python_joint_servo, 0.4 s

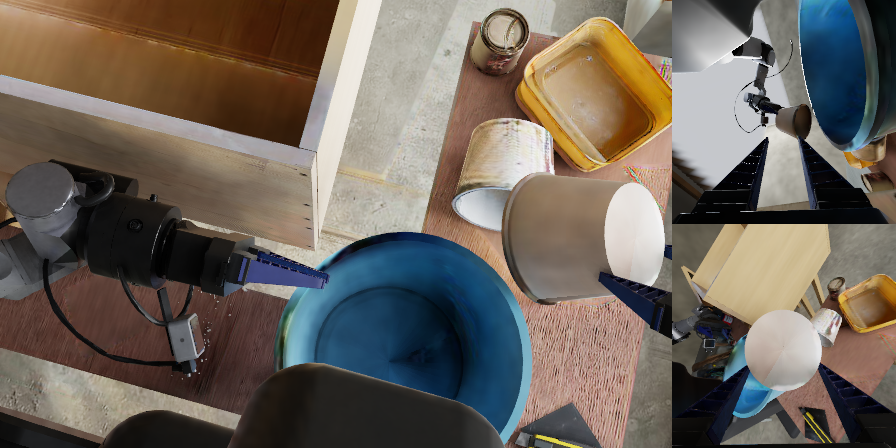R joints -14 -65 -28 -111 -114 91 -91, 335 -249 343, 30 74 -60, 56 -65 -51, 99. L joints -6 71 -25 -122 161 49 -56, 241 51 312, -2 -100 1, 27 -1 -96, 45. Camera 133 2 1083, 22 6 -97, 26 -97 0
right.servo_j([-0.237, -1.135, -0.493, -1.942, -1.988, 1.594, -1.587])
right.gripper.move(0.099)
left.servo_j([-0.101, 1.231, -0.429, -2.129, 2.805, 0.851, -0.979])
left.gripper.move(0.045)

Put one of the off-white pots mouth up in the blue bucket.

right.servo_j([-0.082, -0.874, -0.544, -2.008, -2.213, 1.542, -1.624])
right.gripper.move(0.058)
left.servo_j([-0.151, 1.228, -0.456, -2.155, 2.794, 0.811, -1.020])
